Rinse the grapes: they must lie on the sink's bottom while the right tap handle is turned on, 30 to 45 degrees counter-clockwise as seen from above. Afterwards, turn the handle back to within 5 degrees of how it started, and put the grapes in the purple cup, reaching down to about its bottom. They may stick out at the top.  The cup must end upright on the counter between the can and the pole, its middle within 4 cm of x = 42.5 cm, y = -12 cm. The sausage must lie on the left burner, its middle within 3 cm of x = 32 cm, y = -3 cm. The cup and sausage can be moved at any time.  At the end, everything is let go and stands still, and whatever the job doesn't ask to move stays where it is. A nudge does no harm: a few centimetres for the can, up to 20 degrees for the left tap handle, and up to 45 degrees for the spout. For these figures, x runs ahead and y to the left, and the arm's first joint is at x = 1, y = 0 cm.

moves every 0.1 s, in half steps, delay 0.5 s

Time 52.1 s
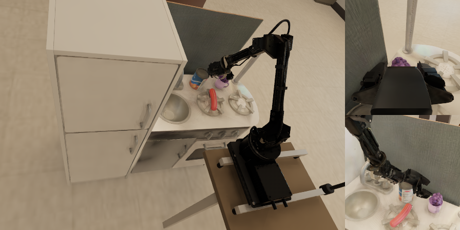C551 R611645431568545558435500576051

R503496494
R501498496
R500498497
R500496497
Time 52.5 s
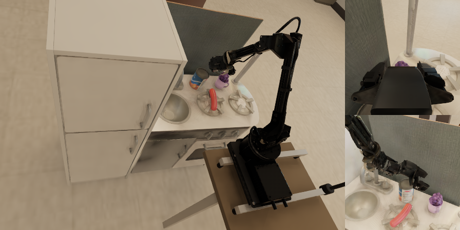C551 R609639430568545558435499576051

hold
hold
hold
hold
hold
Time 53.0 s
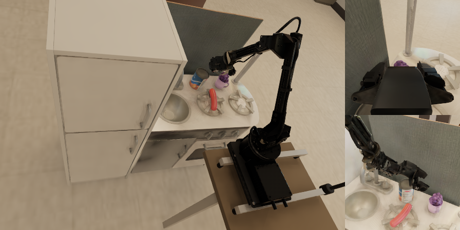C551 R609639429568545557436500577051

hold
hold
hold
hold
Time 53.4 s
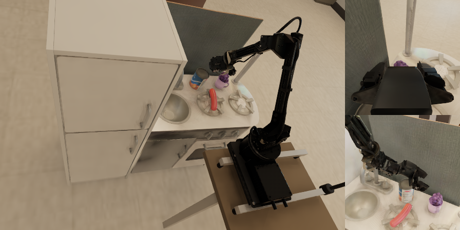C551 R609639429568545558436499577051

hold
hold
hold
hold
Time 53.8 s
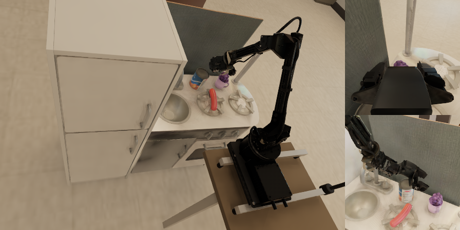C551 R609639429568545557436500577051

hold
hold
hold
hold
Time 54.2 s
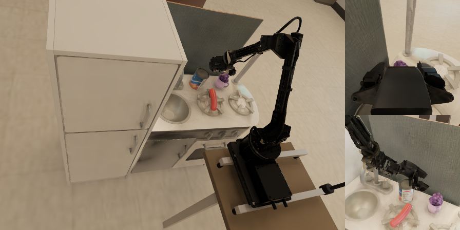C551 R609639429568545557436500577051

done
